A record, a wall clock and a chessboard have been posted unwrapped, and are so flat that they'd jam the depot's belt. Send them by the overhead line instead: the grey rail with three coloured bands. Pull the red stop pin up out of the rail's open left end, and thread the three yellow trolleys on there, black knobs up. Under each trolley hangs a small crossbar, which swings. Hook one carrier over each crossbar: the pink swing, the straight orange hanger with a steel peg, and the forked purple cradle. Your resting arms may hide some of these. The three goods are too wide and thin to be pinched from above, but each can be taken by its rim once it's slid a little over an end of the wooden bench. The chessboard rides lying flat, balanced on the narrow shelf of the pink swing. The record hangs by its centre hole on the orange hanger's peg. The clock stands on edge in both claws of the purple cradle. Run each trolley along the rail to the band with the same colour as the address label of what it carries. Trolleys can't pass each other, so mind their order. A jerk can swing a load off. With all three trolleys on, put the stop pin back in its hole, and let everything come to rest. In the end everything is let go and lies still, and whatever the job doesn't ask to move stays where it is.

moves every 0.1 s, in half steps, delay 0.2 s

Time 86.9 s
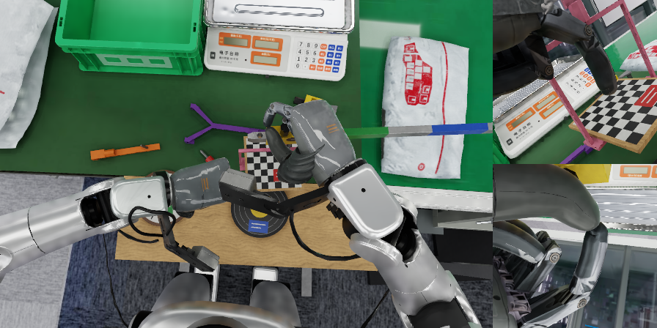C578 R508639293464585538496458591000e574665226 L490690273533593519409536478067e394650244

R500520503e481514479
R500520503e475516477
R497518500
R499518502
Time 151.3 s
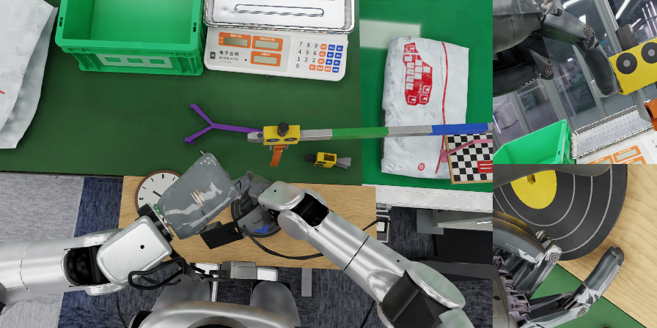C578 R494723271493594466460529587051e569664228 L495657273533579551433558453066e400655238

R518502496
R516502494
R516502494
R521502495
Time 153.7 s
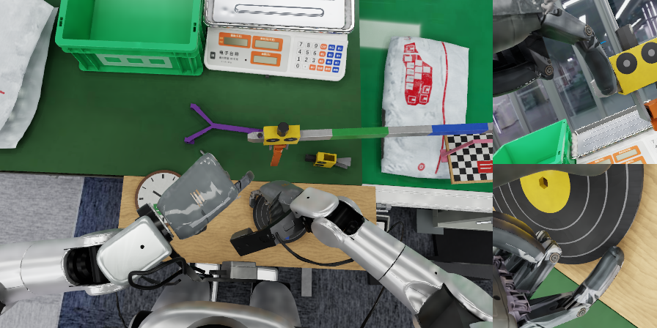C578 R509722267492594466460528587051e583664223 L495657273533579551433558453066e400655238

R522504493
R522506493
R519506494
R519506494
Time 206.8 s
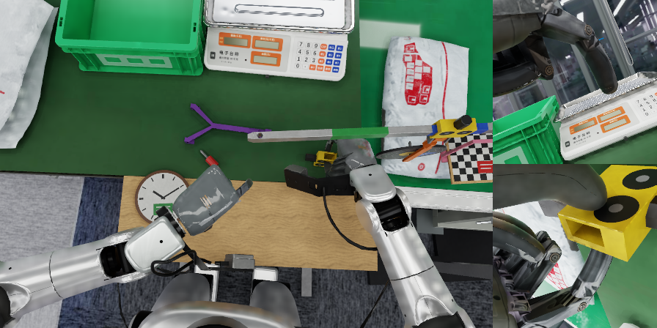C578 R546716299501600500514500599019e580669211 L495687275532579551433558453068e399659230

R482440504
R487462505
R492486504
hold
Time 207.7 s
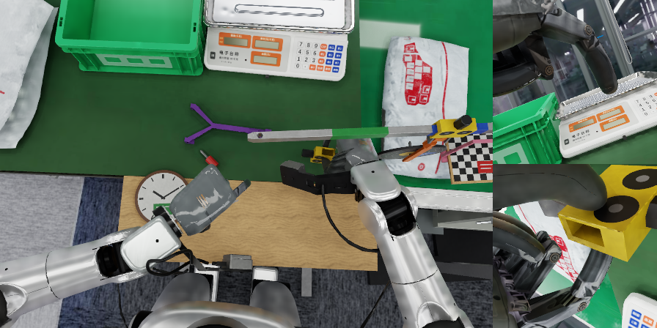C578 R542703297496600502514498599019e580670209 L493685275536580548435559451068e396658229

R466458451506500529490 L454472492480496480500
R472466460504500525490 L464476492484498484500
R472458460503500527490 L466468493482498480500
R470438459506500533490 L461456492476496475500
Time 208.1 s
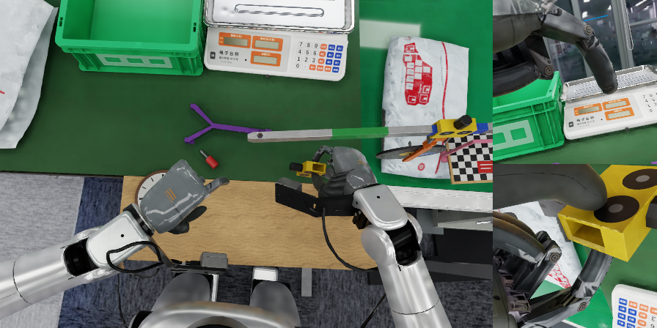C578 R535695288477597506514497599019e578672199 L485679274546580539445560442068e387656225

R469424461506498539490 L459450495476496475496
R471422465505498538490 L463450493474496474500
R469416471505498538490 L466448496475496473495
R469414475505498538490 L471448496477496474500
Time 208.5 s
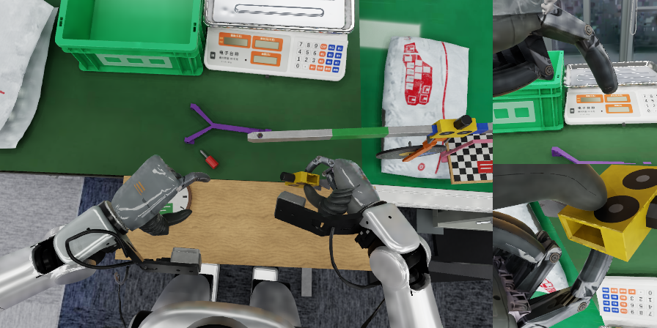C578 R529682280455589509514497599019e575673191 L478670273560576527458558430067e380653222

R468410480505498538490 L474448499474496474500
R466408483503496537490 L477448501474496474500
R464418489503496534490 L482456502477496477494
R466428493503498530490 L486462500481496479494
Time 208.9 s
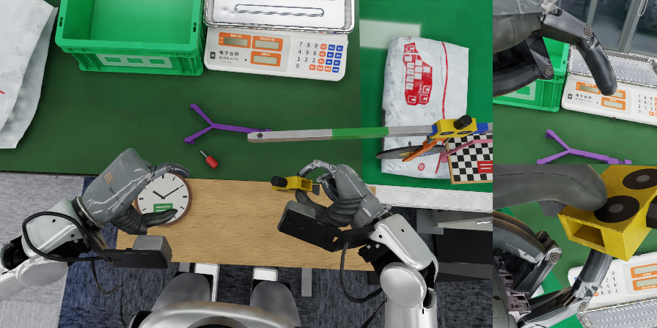C578 R523664275432573510512498599019e567674187 L472659273573566516471551419063e374649220

R469440495503498524490 L491468499486498482500
R482466497502498514490e504500508 L496484499493498493500e495498497
R476464500503498517490e506500509 L496480499490498490500
R482480497500498510490e511500508 L497484500490498490500e498498496
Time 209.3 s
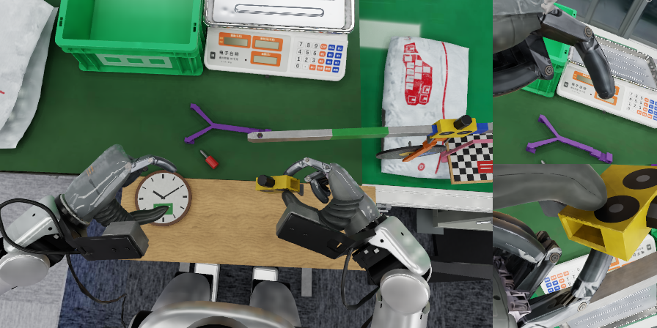C578 R516651274420559510511498599019e559674188 L470652273581557510480543412056e372648218

R491490499e515500506 L497494500e500500497
R481478499502496511490 L497486500491498491500
R481478499502496511490e500500510 L496484502493498490500e500500497
R478474499501498513490 L496484502493498490500
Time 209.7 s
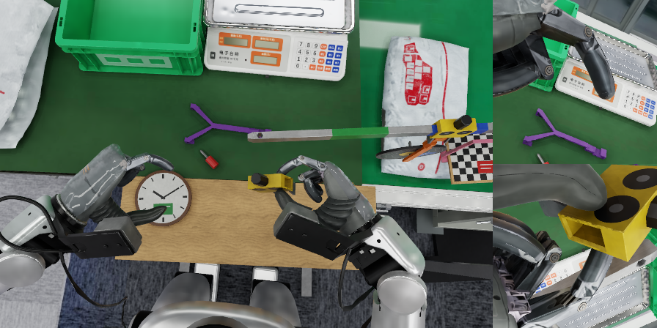C578 R513647273415552509510499600019e561674190 L469649273584553507483539409056e371648218

R487486501500500507490e507500507 L498492499495498494494e498500499
R493492500e521500508 L500496500498500499494e500500500
R474486501500496510490 L500486500491498491500
R474488501500496510490e499500509 L499484502491498491500e501502498
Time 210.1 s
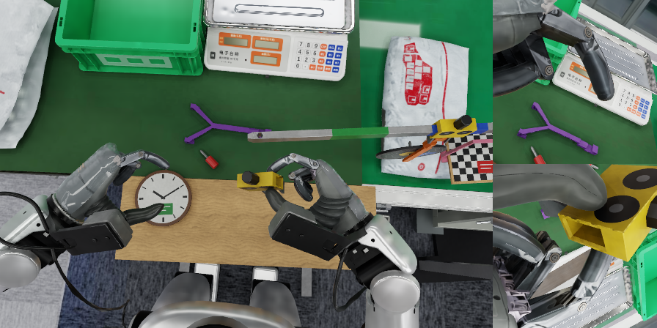C578 R510643273411546508509499600019e561674191 L469647273587549506486536408051e371647217

R487490501501498506490e513500509 L501494498e500500500
R474484501501498513490 L500486500490498490500
R474486501501498513490e497500508 L500486500491498491500e503502500
R474484499501496513490 L502486501493498493500
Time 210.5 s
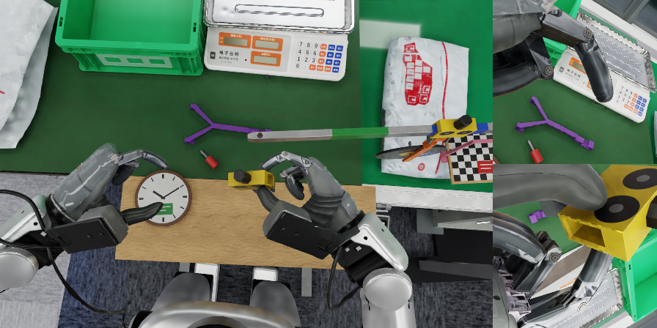C578 R506641274409540507507499600019e562674193 L468645273589545504488531406050e371648217

R487492501e507500510 L502492501495498494500e504504498
R493494500e517500510 L500494500e501502498
R470498503500498510490 L504486498491498491500
R470500503500498510490e497500508 L504486498491500491500e507506497
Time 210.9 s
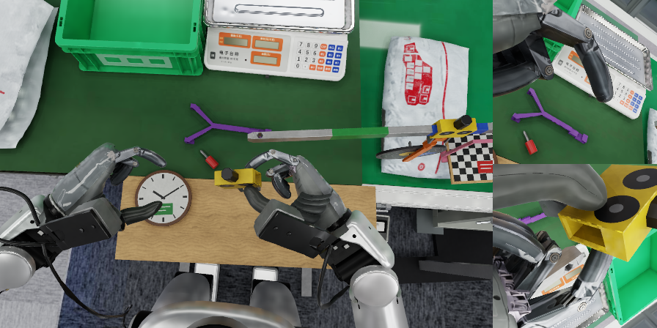C578 R502638274406534506506499600019e562674194 L468643273591541503491528404050e372648217

R483498500e512500511 L503492500e504504498
R470498503500498510490 L504488498493498490500
R473500503501498508490e496500512 L504488498494498491500e505506496
R486498500e512500514 L503494500e503502500
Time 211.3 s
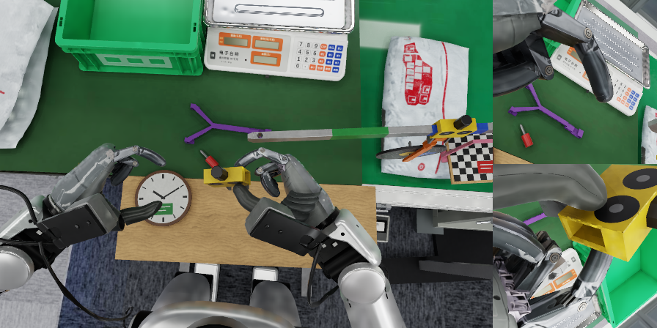C578 R497638274404528505505500600019e563674196 L469641273593537502493523403050e372649217

R478498504501498508490 L503490500492498494500
R476500503500498507490 L503488500492498494500
R487498501 L511476495489498485500
L516470494481496479500
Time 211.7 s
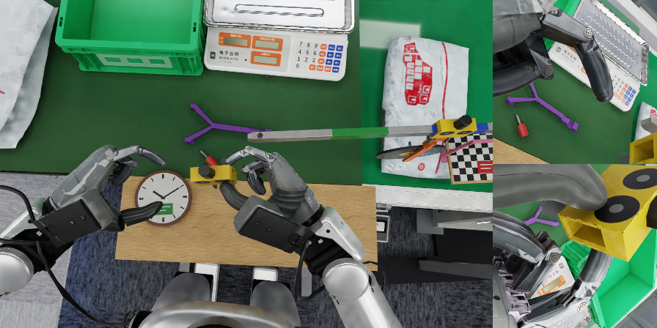C578 R493638275403523504504499600019e563674198 L469640273594533502495519402050e373650216

L515476496484496484500
L515480493489496487500
Re511500508 L515484493491498489500
Re513500509 L516486492491500489500
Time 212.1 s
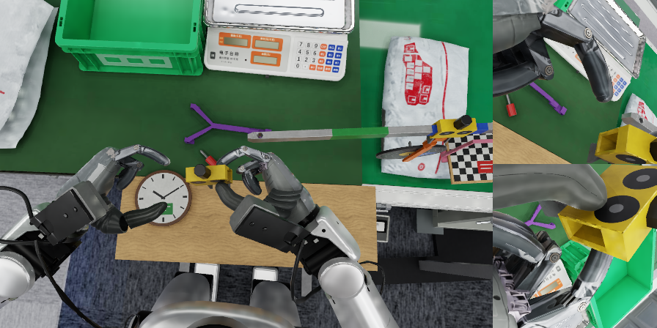C578 R492638275402522504504500600019e562674198 L472635272597523501499509400050e377652215

L512488494493498493500
L512488494495498494500
L511488495495498494500
L511490495495500494500
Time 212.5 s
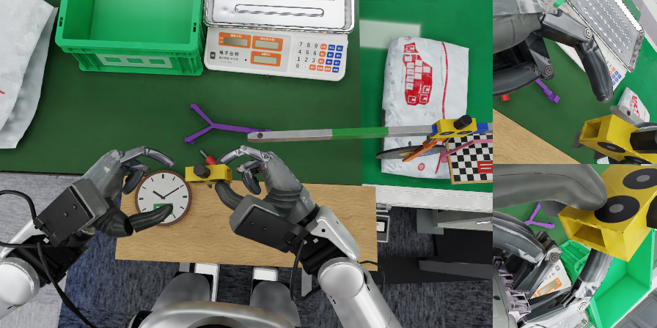C578 R492637275402522504504499600019e563674199 L474633271598518501501504400050e380655215

L509490494495500494500
L508492496496498495500
L505496496
Le497496508
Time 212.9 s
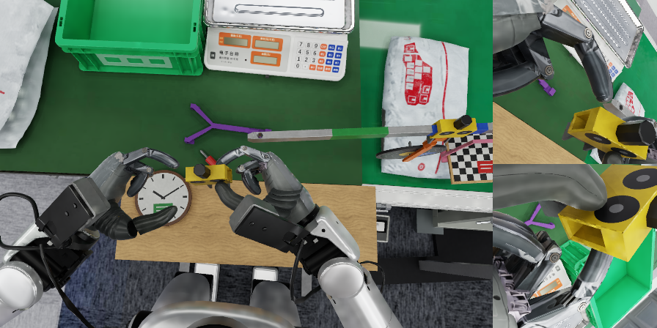C578 R492637275402522504504500600019e563674199 L476631270599514502502501400050e383656214

Le494496508
hold
L500496500
hold
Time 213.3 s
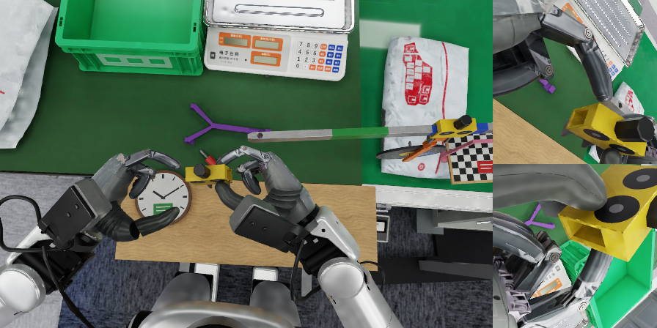C578 R492637275402522504504500600019e563674199 L476631270599513502502500400050e383656215

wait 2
L505516513498500499491
L510530524498498499491
L511536525
L508520513
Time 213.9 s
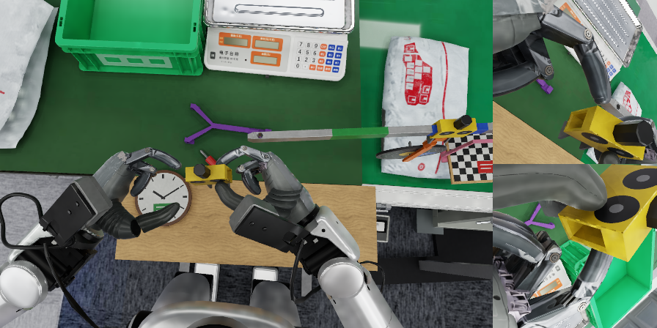C578 R492637275402522504504500600019e563674199 L477632272599512502502500400042e383656215

L511514508
L517512507
L517512507
L511506505
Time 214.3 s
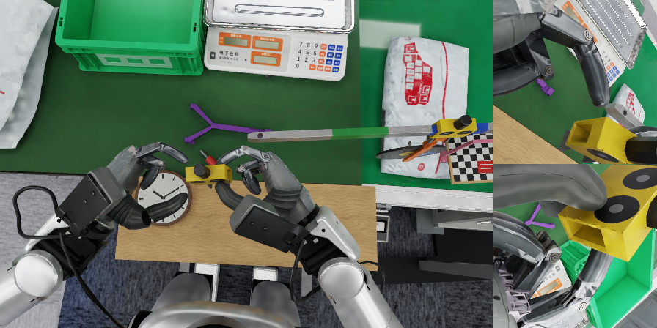C578 R492637275402522504504500600019e563674199 L479637274599513503503499400040e386657216

L510504503
L512504501
L513504502
L513506502
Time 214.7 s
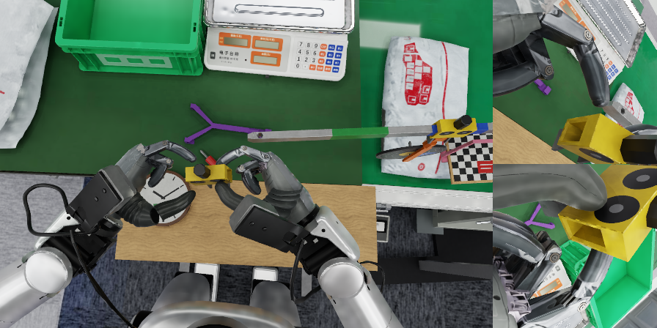C578 R492637275402522504504500600019e563674199 L481637275599512503503500400040e388658217

L513506502
L509504501
L503502502
L500504503
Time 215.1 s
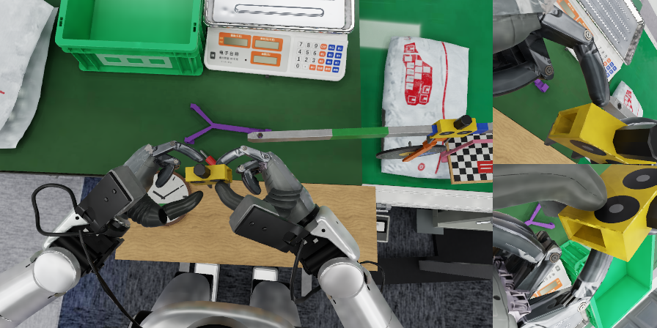C578 R492637275402522504504500600019e563674199 L484638275599512503503500400040e390659217

L500504503
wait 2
L500502500499498502462
L500502500499500502462
L500500500500500500485
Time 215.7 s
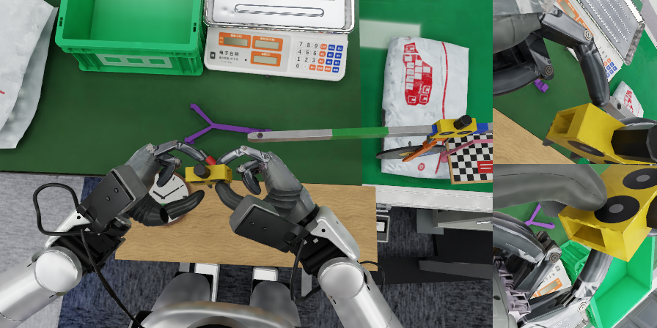C578 R492637275402522504504500600019e563674199 L484638275599513503503500400029e391659217

L500500500500500500485
L500500500500500500485
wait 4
R498500499500500500514
hold
hold
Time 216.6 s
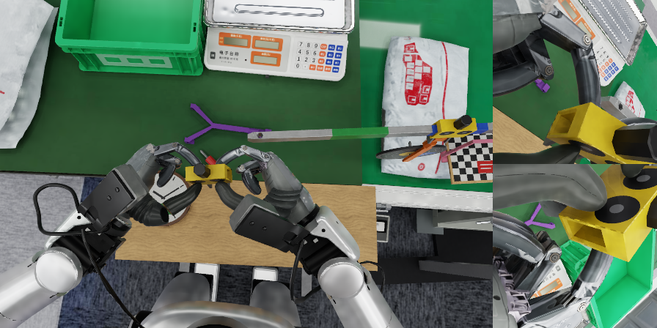C578 R492638275402522504504500600019e563674199 L484638275599513503503499400018e391659217

R500500500500500500494
R500500500500500500493
hold
hold
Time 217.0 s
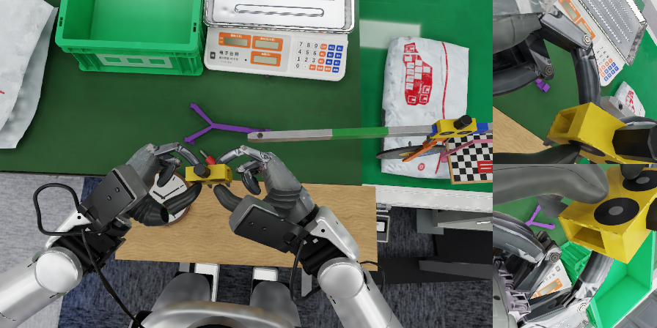C578 R492638275402522504504500600024e563674199 L484638275599513503503499400018e391659217

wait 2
R504498501499500502515
R512496501499500502515
R520494500500500500508
R524494500
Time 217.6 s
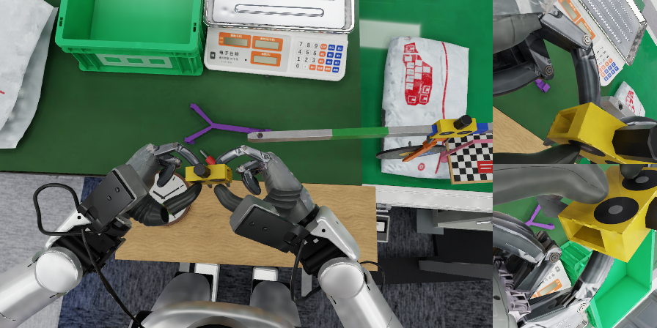C578 R492637275402521503503500600027e563674199 L484638275599513503503499400018e391659217

R523494499
R520496500
R517496500
R514498500
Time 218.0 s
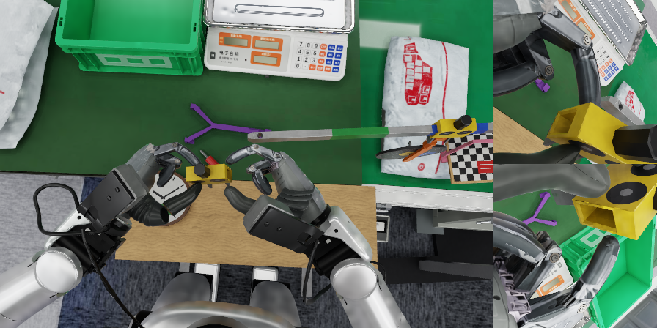C578 R496635275402521503503500600030e566674199 L484638275599513503503499400018e391659217

R513498499
R514496500
R512498501
R506500502
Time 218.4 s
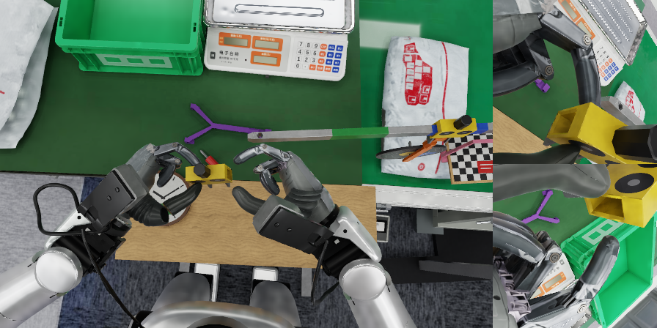C578 R499635274402521503503500600030e567674199 L484638275599513503503499400018e391659217

hold
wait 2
L488516521501500506490
L478532541500500510490
R529510494501506506520 L486546551500498517490
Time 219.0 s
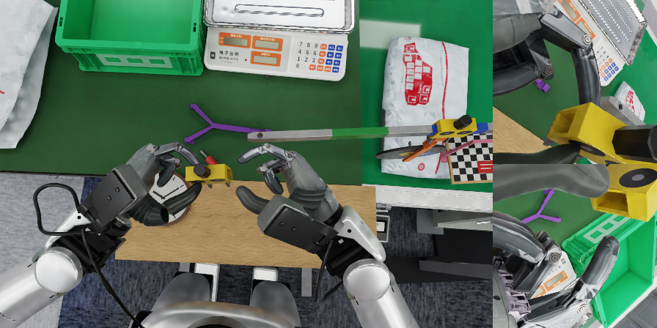C578 R500634275402521503503500600030e569673199 L484639276599513503503499400018e391659218

R553518491501512508520 L499544546502498518490
R554526490499514509510 L504538540503498517490
R530516492498508506500 L504522522500500510490
R525514493499506504520 L509514519500502507490
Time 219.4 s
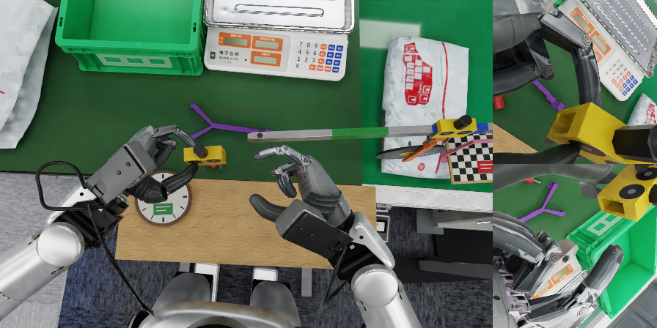C578 R507636274402517509509499600047e571674194 L482647285597524504504500400018e389658222

R529510494501506506520 L513514519500502507490
R528514495499506504511 L513512519500500507490
R521510495499506504500 L511510515498500506490
R518508496 L508508513
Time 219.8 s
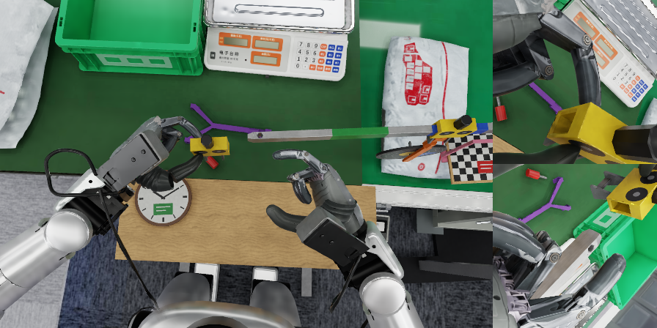C578 R512638273402513513513499599065e574673188 L483651289596529504504501400018e391657226

R515506496500504503500 L507508510499502504490
R512506497 L507506507
R512506497500502503500 L506506509
R512506497 L506506509499500504490
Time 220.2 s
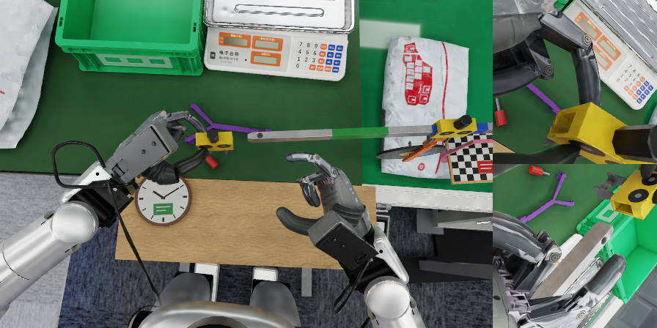C578 R516639272402511516516499599065e575673185 L485652292595532503503500400018e393657228

R511508498499504502500 L507504507e500492517
R507506500 L504502505e497492515
R503504500 L498502503
hold
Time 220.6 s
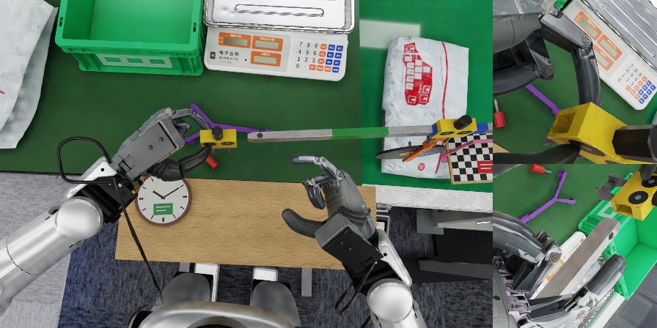C578 R518640271402510518518499598065e576672183 L486654293594534503503500400018e394657230

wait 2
L507502500
L516502502
L520500502500500497490
L520498502
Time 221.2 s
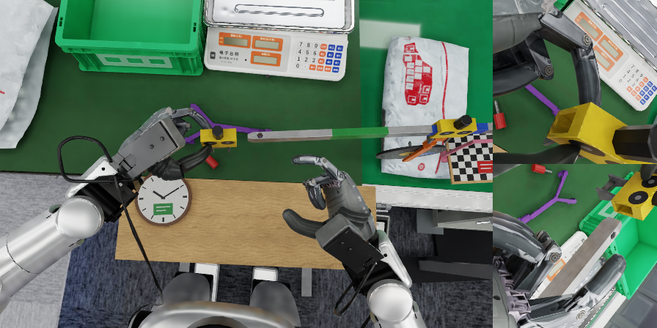C578 R518640271402510518518499598065e576672183 L487654293594534503503500400018e394657231

L522498501
L520498502
L520500502
L520498502
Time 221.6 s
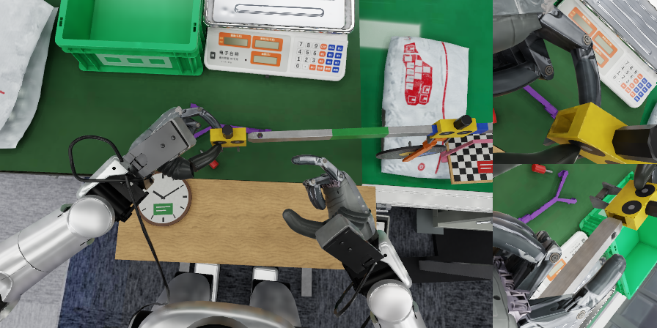C578 R518641271402510518518499598065e576672183 L490654294594533503503500400018e397657232

L520498500
L520500500
L522500501
L520500502e512496514
